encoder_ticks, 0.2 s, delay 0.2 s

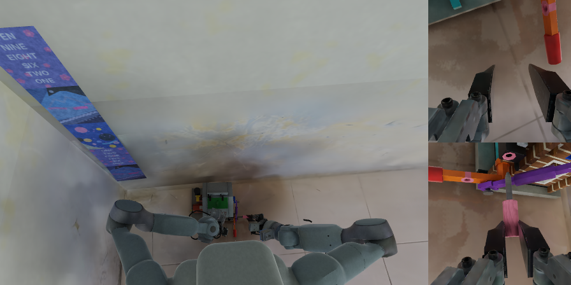R joints -24 30 -81 101 6 -11 16, 292 -147 99, 46 47 -75, 87 -5 49, 13. L joints 9 -62 87 -100 -119 8 -44, 233 -13 80, 4 -25 -97, -35 -91 22, 32. Camera 64 36 1572, 41 -3 -91, -8 -100 -1
1776,2388,1132,3200,2117,1925,2228,13,2149,1340,3043,912,691,2138,1544,32

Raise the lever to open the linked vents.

1777,2388,1133,3199,2117,1926,2227,0,2187,1308,2998,931,626,2092,1504,32
